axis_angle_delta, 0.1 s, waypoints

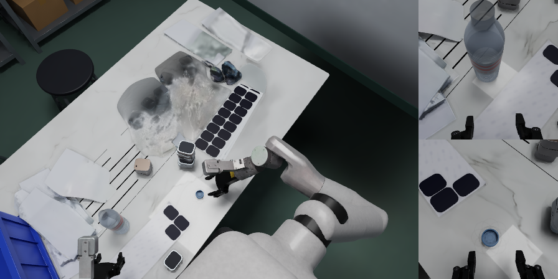R 291 -210 81, 40 54 -74, 80 -60 -1, 51. L 342 172 152, 45 -42 -79, -69 -73 0, 55. Camera 89 12 1103, 29 -31 -91, -72 -69 0

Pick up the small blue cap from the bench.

right position: 0.1 0.9 -0.2; rotation: -0.54 0.23 0.81 1.9; gripper: 5.0
left position: -1.4 0.0 0.4; rotation: 0.32 0.27 -0.91 7.1; gripper: 5.1
